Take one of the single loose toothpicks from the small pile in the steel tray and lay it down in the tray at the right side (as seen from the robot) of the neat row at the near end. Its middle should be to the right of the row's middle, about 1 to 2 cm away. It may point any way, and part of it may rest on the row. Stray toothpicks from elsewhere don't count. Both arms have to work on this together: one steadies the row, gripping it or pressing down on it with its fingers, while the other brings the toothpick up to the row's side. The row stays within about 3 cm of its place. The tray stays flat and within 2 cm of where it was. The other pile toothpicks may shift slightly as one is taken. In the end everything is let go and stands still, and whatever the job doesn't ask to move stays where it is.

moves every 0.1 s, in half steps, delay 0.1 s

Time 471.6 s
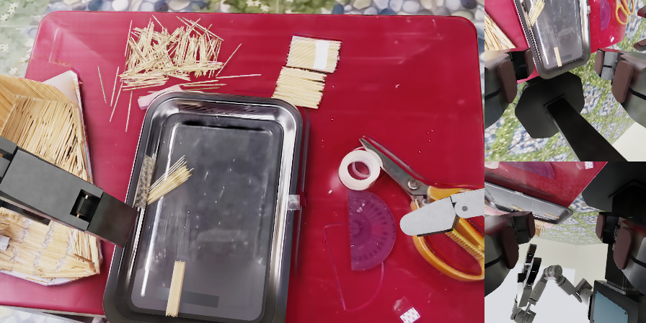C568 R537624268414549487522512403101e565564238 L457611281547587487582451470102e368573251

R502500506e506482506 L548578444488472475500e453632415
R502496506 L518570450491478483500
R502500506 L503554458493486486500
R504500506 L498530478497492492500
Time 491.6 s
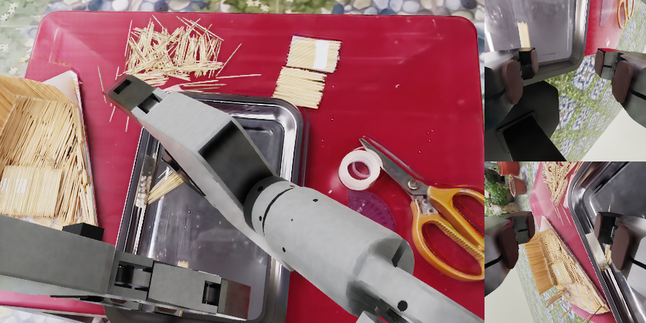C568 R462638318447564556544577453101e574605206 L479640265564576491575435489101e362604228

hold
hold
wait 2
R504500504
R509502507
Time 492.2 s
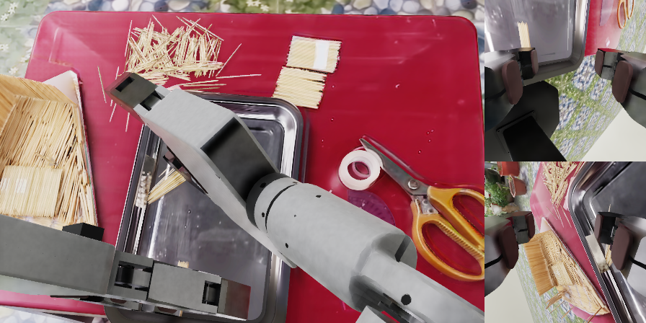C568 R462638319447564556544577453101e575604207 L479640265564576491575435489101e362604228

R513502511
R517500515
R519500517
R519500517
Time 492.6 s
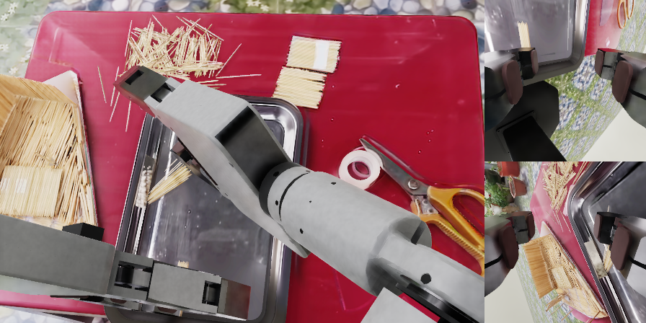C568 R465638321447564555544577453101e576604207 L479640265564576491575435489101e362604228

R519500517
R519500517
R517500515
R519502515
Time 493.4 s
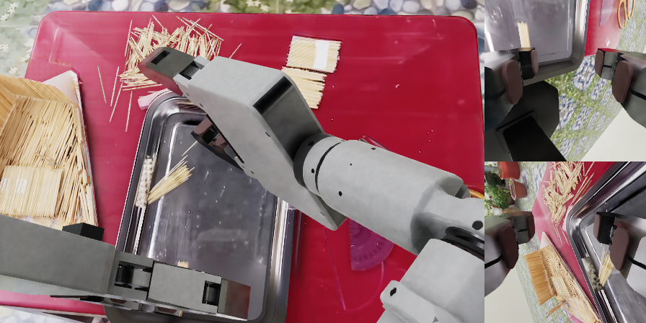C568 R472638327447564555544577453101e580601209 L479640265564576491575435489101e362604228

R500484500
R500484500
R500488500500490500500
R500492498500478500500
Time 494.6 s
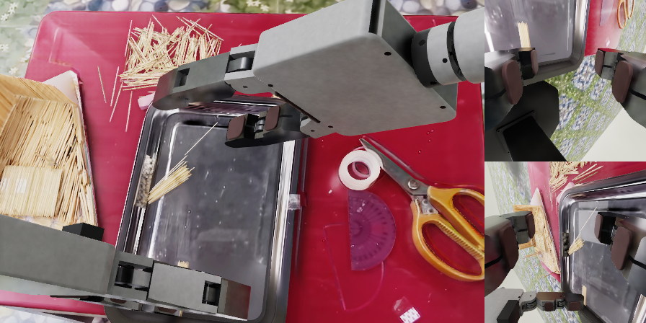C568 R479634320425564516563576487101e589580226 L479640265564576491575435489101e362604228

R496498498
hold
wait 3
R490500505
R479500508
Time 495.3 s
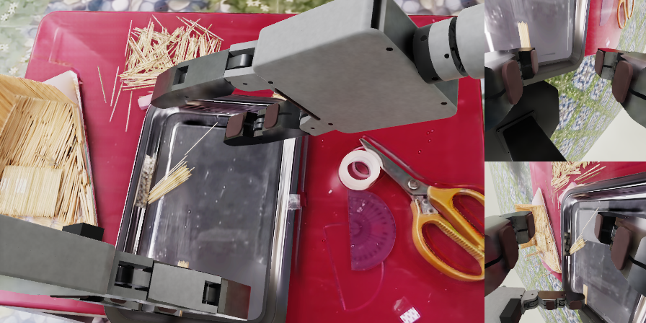C568 R478634319425564516563577487101e587580226 L479640265564576491575435489101e362604228

R463506511498502500500
R453508516
R461510511500502500500
R470510506e472516498
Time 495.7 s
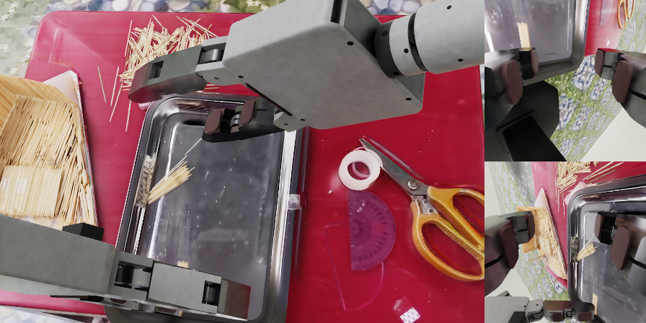C568 R471635322425564517562577485101e582579228 L479640265564576491575435489101e362604228

R486508503e480516496
R494506498
R498506498
R500508500
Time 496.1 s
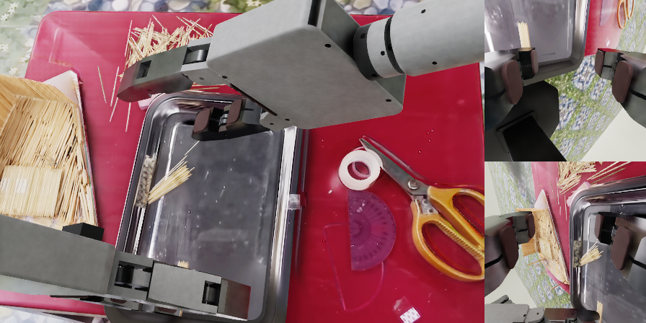C568 R468637323425564517562577485101e578581228 L479640265564576491575435489101e362604228

R500508500
R500506500
Re494510494
Re494510494
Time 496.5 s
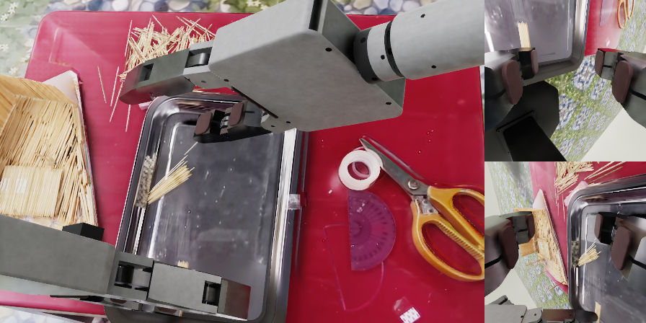C568 R468638323425564517562577485101e578581228 L479640265564576491575435489101e362604228

hold
hold
hold
R504500504
R509500509
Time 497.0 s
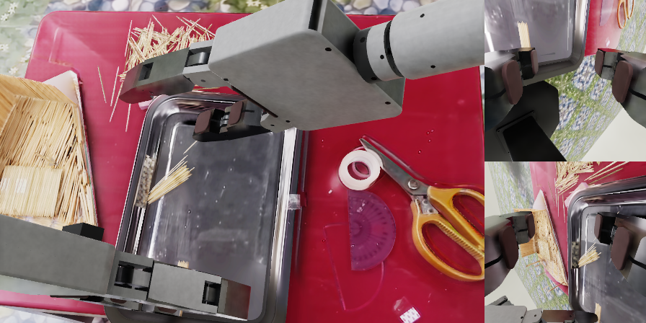C568 R468638323425564517562577485101e577582228 L479640265564576491575435489101e362604228

R518502505500502500500
R526500498
R523500486
R516500479500498500500
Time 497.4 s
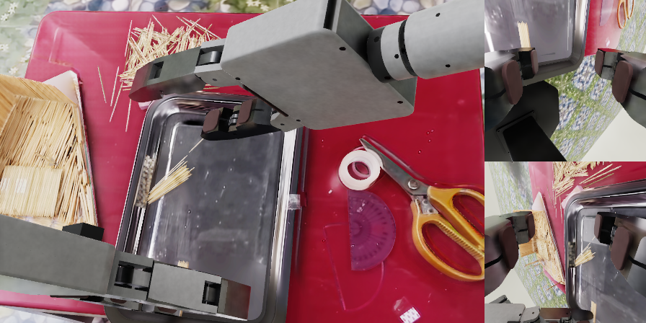C568 R471638323425564518562577485101e578582227 L479640265564576491575435489101e362604228

R510502473500490500500
R506500473500486500500e490496507
R504498474500486500500e486496507
R498498472500486500500
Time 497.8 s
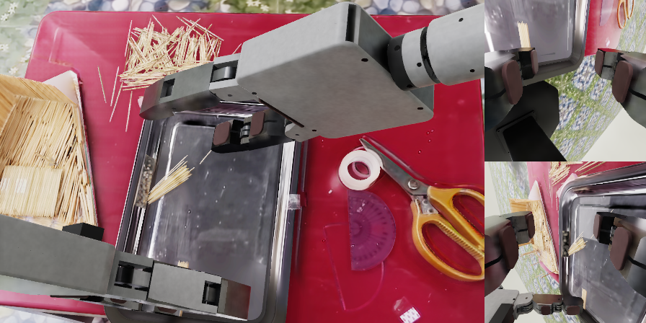C568 R474638318424564512563577490101e580583227 L479640265564576491575435489101e362604228

R498498472500488500500
R500500472500488500500
R500500472500490500500
R500500472500492500500
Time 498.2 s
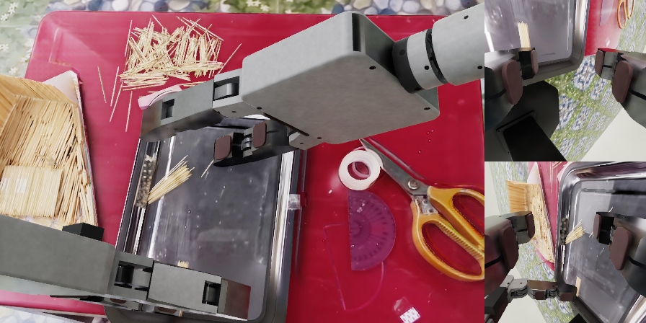C568 R475638312423564505564577496101e579582228 L479640265564576491575435489101e362604228

R500500472500494500500
R500500472500496500500
R500500470500496500500
R500502470500496500500
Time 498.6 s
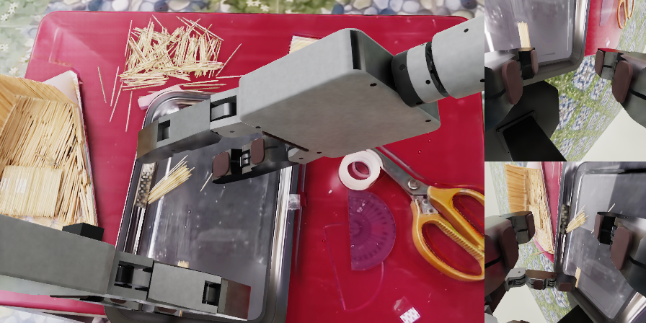C568 R474638305423564502564577500101e580583226 L479640265564576491575435489101e362604228

R500502472500496500500
R500500470
R502500470498496500500
R502502470e495514490
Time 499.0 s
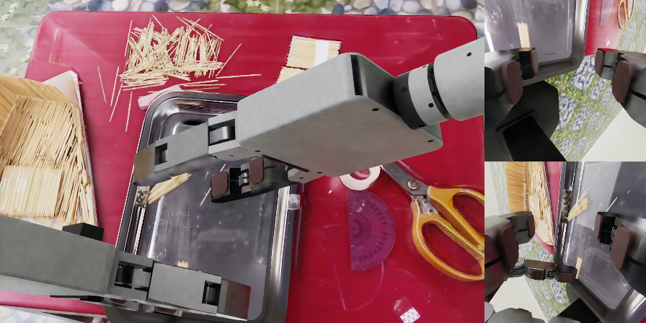C568 R474638299423564499564577501101e582586224 L479640265564576491575435489101e362604228

R500500474500496500500e497518486
R498500472
R500500476500496500500
R501500482
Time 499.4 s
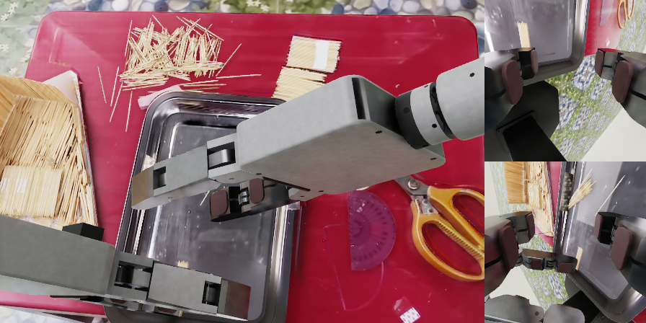C568 R474638293423564497564577503101e582589221 L479640265564576491575435489101e362604228

R499494492
R500486498
R500484502
R500486502
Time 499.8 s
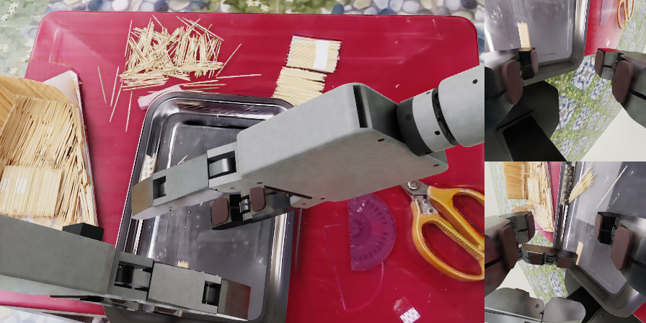C568 R474637291424564496564577503101e583590221 L479640265564576491575435489101e362604228

R508488503500502500500
R515488507500506500500
R527494512500506500500
R537498515502506500500
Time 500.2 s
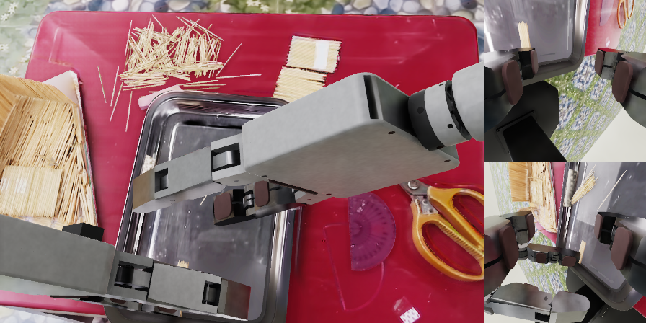C568 R476634291423564497564577502101e584589221 L479640265564576491575435489101e362604228

R533502514
R523504510
R511502507
R504500502
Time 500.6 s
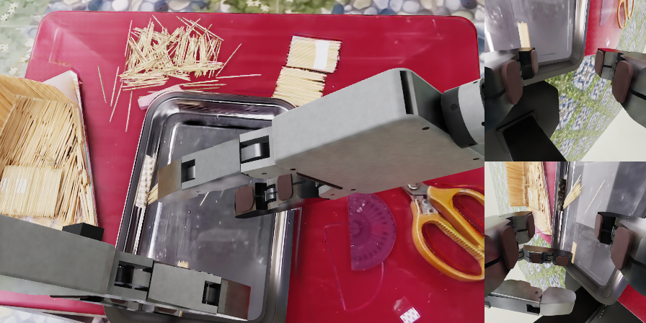C568 R482635294423564500564577500101e587589220 L479640265564576491575435489101e362604228

hold
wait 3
R495500510
R490500521
R480500534
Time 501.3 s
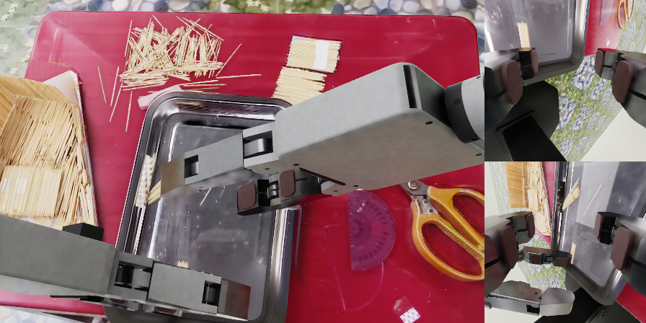C568 R482635295423564500564577500101e586588221 L479640265564576491575435489101e362604228

R475502542
R473504542
R473504544
R479504536
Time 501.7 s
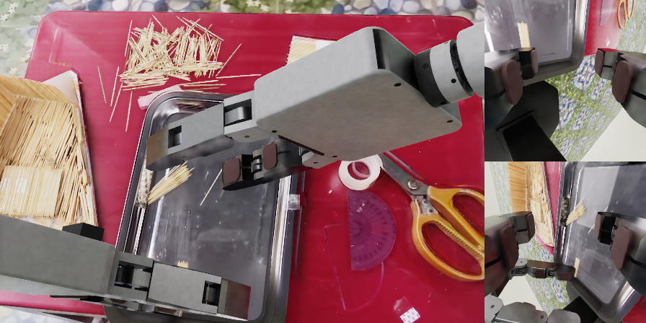C568 R477635304423564500564577500101e580583227 L479640265564576491575435489101e362604228

R486506525
R493506511
R498504502
R500508500
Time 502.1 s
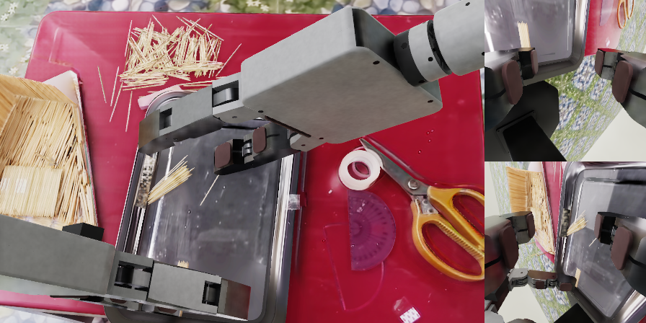C568 R475637309423564500564577500101e576579230 L479640265564576491575435489101e362604228

R500508500
R500508500
R498508500
R498504500
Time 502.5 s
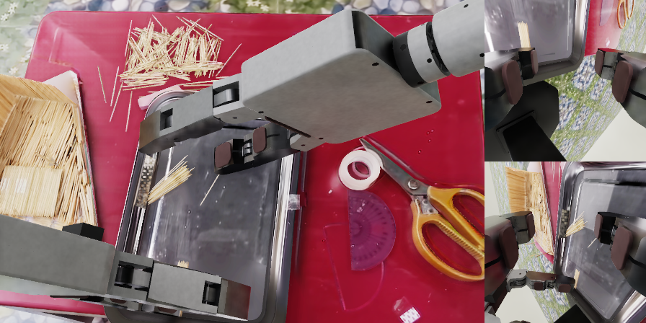C568 R474638309423564500564577500101e576579230 L479640265564576491575435489101e362604228

hold
Re492506497
Re492506499
hold
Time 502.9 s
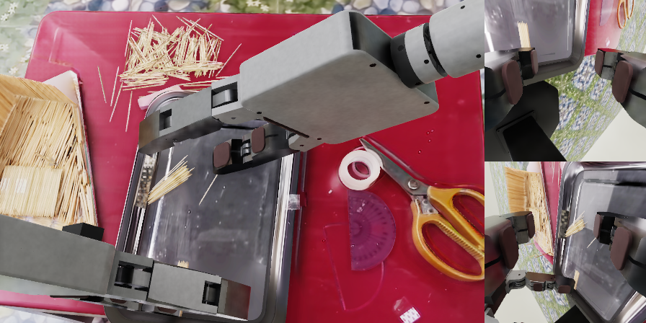C568 R474638309423564500564577500101e575579230 L479640265564576491575435489101e362604228

hold
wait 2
R502500494
R501500488
R500502480
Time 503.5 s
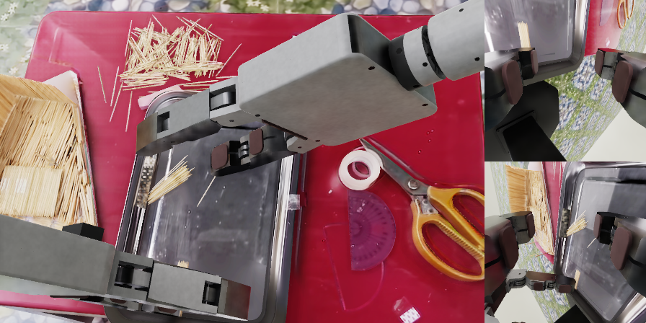C568 R474638308423564500564577501101e575580229 L479640265564576491575435489102e362604228

R500502476
R502500476
R502500476
R502502474
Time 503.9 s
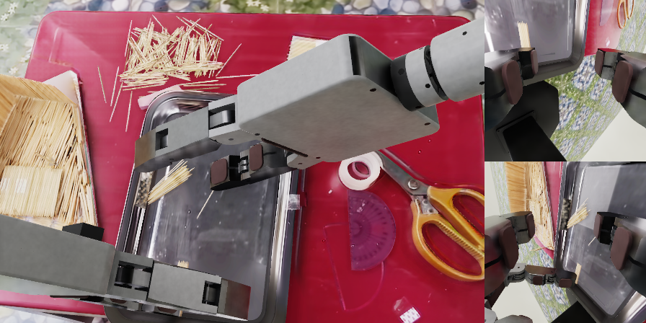C568 R474638303423564500564577501101e578585226 L479640265564576491575435489102e362604228

R500500474
R502502474
R502502476
R502500476
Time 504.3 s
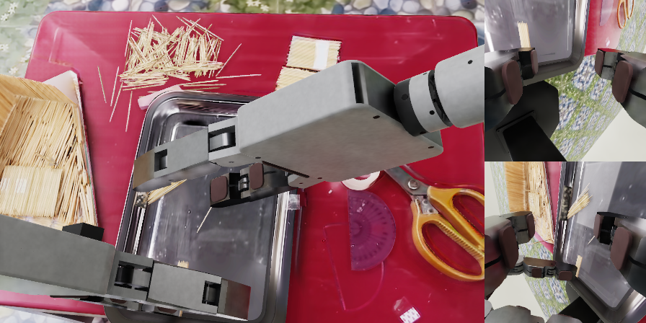C568 R474638297423564500564577501101e580589222 L479640265564576491575435489102e362604228

R502500476
R500500480
R501502486
R502502494
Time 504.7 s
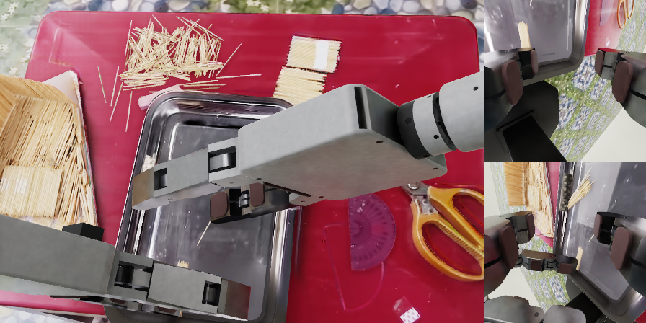C568 R474638293423564500564577501101e582592219 L479640265564576491575435489102e362604228

hold
hold
hold
R500500496
R499500490
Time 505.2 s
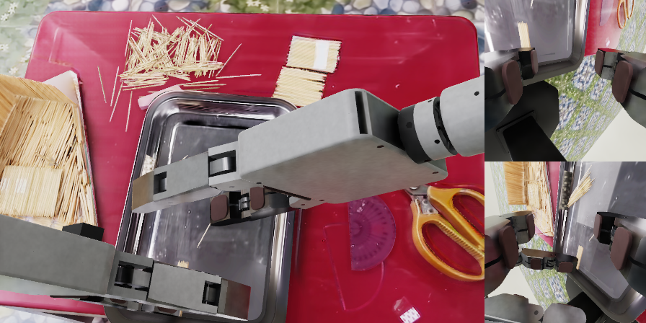C568 R474638292423564500564577501101e582593218 L479640265564576491575435489102e362604228

R499500484
R498500480
R498500480
R498500478
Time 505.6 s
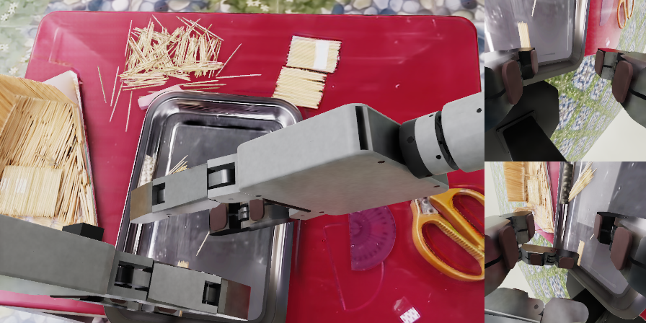C568 R473638289423564500564577501101e583595216 L479640265564576491575435489102e362604228

R496500480
R495500480
R491500481
R489500483
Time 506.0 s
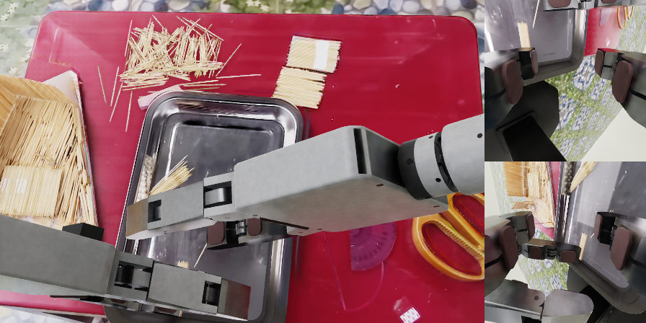C568 R473638284423564500564577501101e584597213 L479640265564576491575435489102e362604228

R489500483
R489500483
R489500483
R487500483
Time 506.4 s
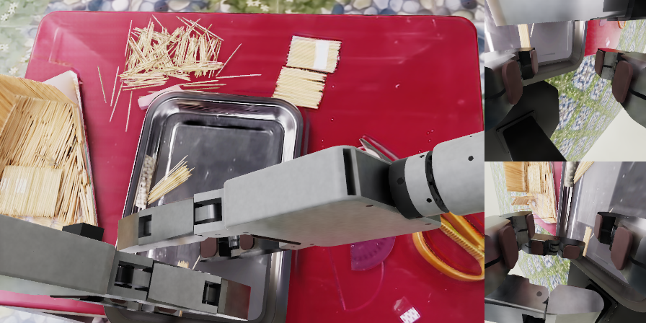C568 R470638281423564500564577501101e584599211 L479640265564576491575435489102e362604228

R489500487
R493500490
R498494496
R500486498
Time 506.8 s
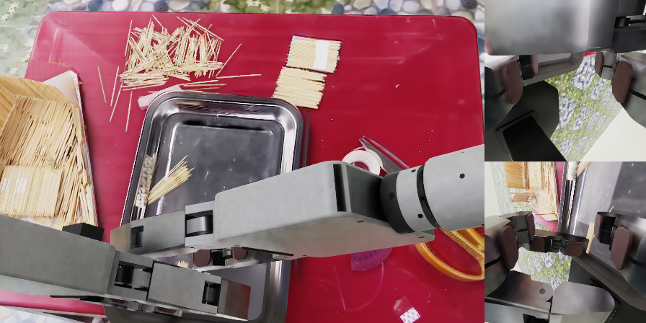C568 R469638278423564500564577500101e584600210 L479640265564576491575435489102e362604228

R500484500
R500484502
R507486508
R513488511
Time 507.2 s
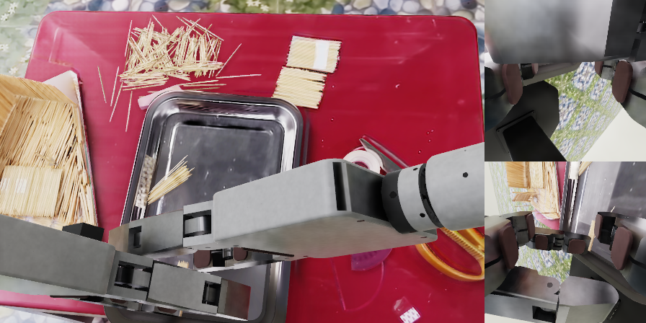C568 R469636278424564500564576500101e584600211 L479640265564576491575435489102e362604228

R526494520
R538498529
R532498526
R524500520
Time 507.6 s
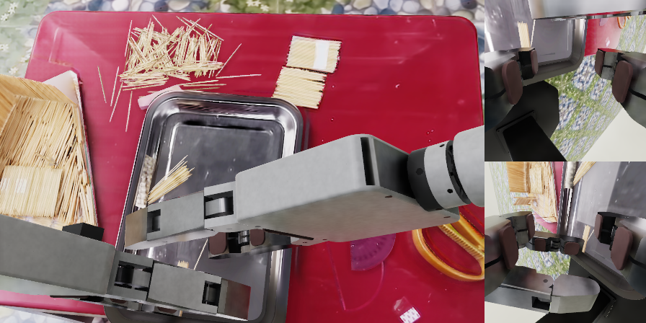C568 R474635282423564500564577500101e585597213 L479640265564576491575435489102e362604228

R513500511
R502500504
hold
hold
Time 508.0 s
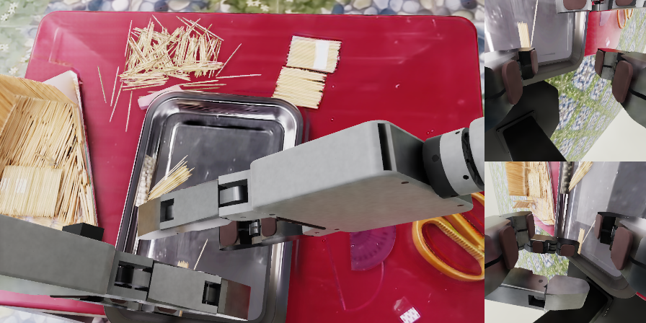C568 R477635284424564500564576500101e586596214 L479640265564576491575435489102e362604228

R492498499
R482500499
R470504498
R462506497498498500500
R470508496
R480510498
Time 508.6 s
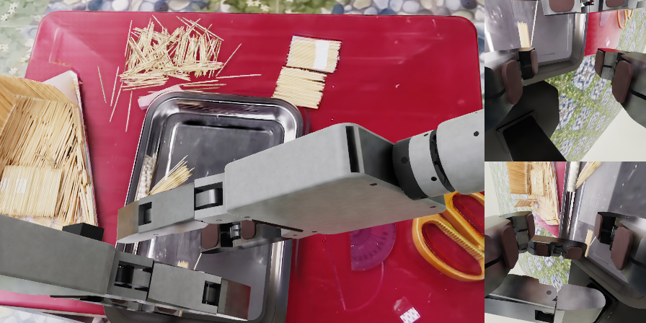C568 R471635283423564499564577500101e583596214 L479640265564576491575435489102e362604228

R488508499
R496506500 Le488496507
R500506500 Le488494507
R500508500
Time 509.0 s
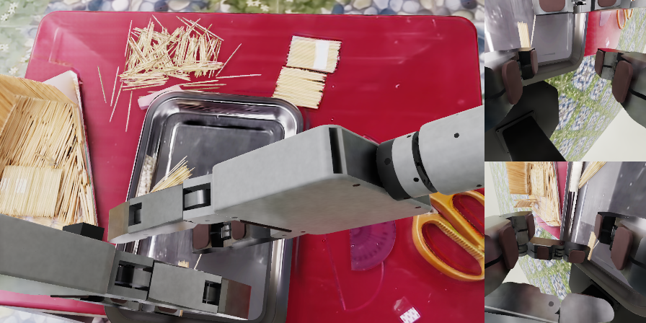C568 R469636283423564499564577500101e582597215 L479640266564576491575435489102e361604228

R500508500
R500506500
R498504500
R496502500
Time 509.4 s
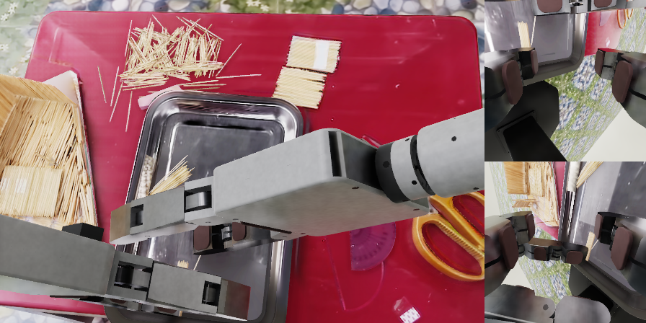C568 R468638283423564499564577500101e581597214 L479640265564576491575435489101e361604229

R494500500
R494500500
L502500502
L502500506
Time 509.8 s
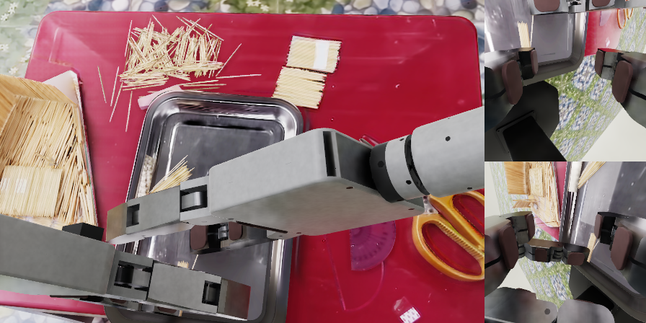C568 R468638284423564499564577500101e581597214 L479640266564576491575435489102e361604229

L501498512
L501500514
L501500516
L501500516
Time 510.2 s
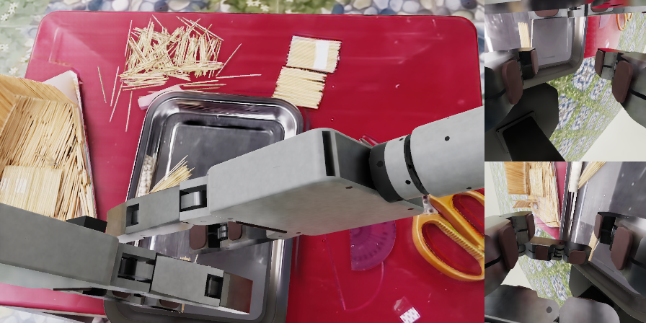C568 R467638284423564499564577500101e581597214 L480640267564576490576435490101e361603230

L501500512
L501498508
L502492504
L506488502e495490512
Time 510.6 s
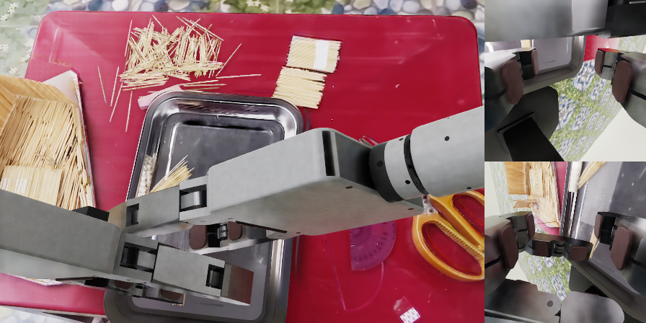C568 R467638284423564499564577500101e581597214 L480640269564576490576435489101e362601231

L504484500e495488512
L500480498
L499488486
L498498474
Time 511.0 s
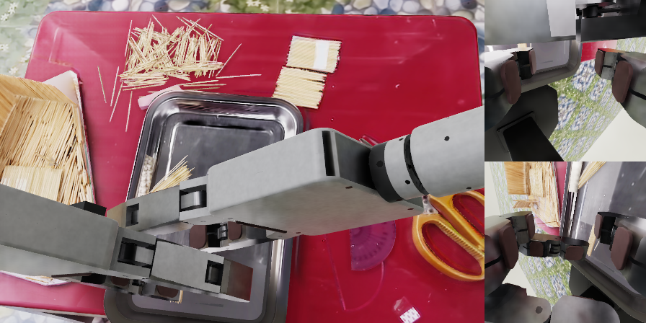C568 R467638284423564499564577500101e581597214 L480637269564577491576436490102e361600233

L497508482
L498514496
L498514500
L496512500
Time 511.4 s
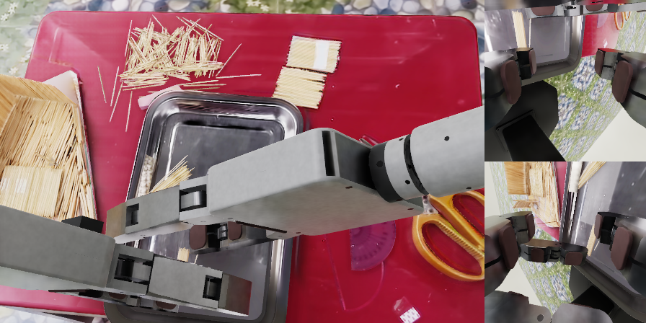C568 R467638284423564499564577500101e581597214 L480638266564576491576436489102e360602231

L498506500
hold
hold
hold
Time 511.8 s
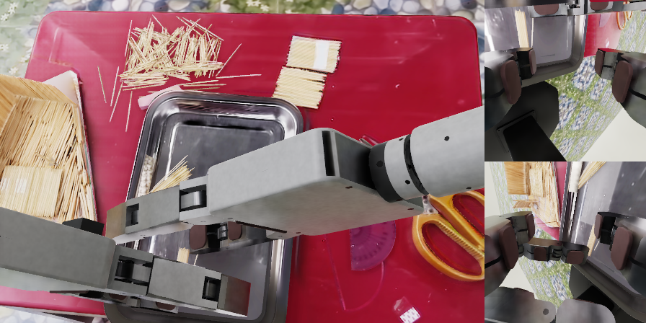C568 R467638284423564499564577500101e581597214 L479640266564576491576436489102e360602230

R500502498
R500502496
R499500492
R497500488
R497502486
R499500486
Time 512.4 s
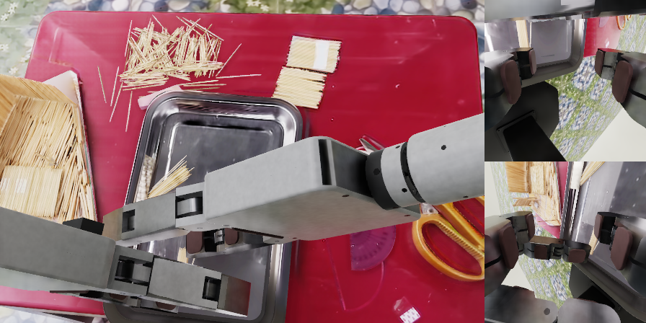C568 R466638282423564499564577501101e581598213 L479640266564576491576436489102e360602230

R499500486
R497500488
R497500490
R499500492
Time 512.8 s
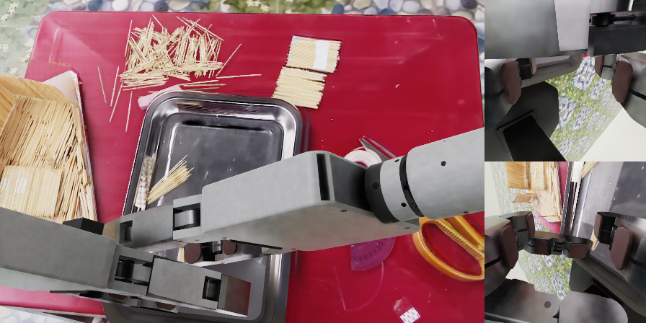C568 R466638279423564499564577501101e581599212 L479640266564576491576436489102e360602230

R500500496
hold
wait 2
R500498498 L500496500
R500496500 L500492500
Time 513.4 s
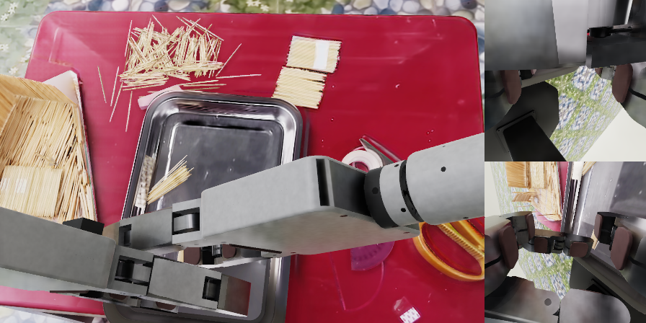C568 R466638279423564499564577500101e581600211 L479640266564576491576436489102e360602231

R500492500 L500488500
R500490500 L500486500
R500488500 L500486500
R500486500 L500486500
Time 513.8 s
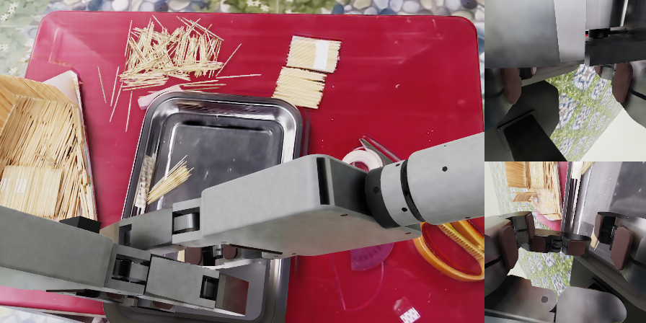C568 R466637278423564499564577499101e582599212 L479638266563577491576436490102e360601231

R508482501 L494484502
R516480501 L486480503
R532478504 L470476504
R544476505 L458472505
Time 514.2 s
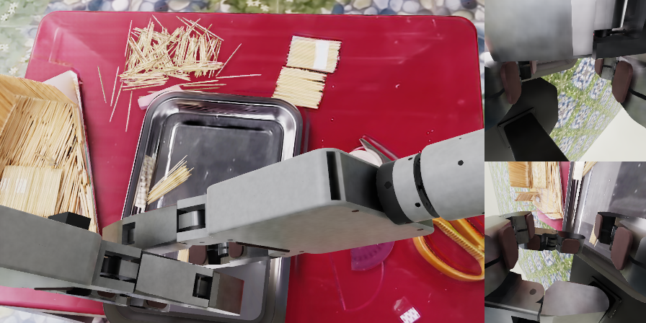C568 R469634278424564498564576500101e583598212 L477634266563577490576436489102e359600233

R550476504 L454472505
R550478504 L454474505
R540484505 L462482507
R530488504 L470486506
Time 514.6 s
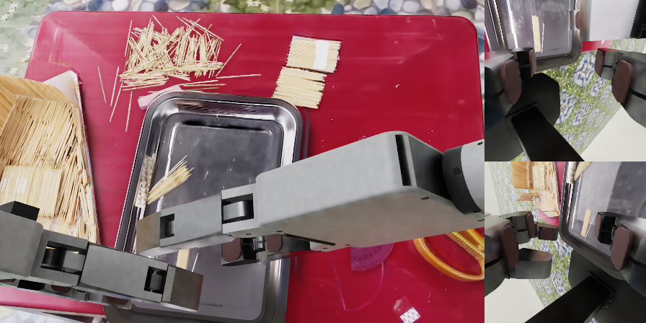C568 R479629279424564498564576500101e588596213 L468629267563577489576436489102e353597235

R516492503 L484492501e453474518
R504498502 L492500501e473486510
L494504500e504504498
Le514510495
